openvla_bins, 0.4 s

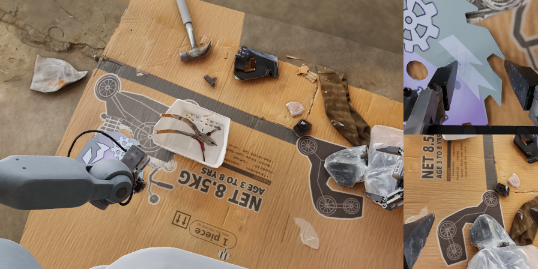R 380 82 962, -52 -12 85, 37 -92 10, 100. L -194 120 1207, 0 7 100, 80 59 -4, 51. Camera 1197, 0 -33 -94

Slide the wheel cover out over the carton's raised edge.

128 128 128 128 128 128 255 116 122 129 128 128 128 127
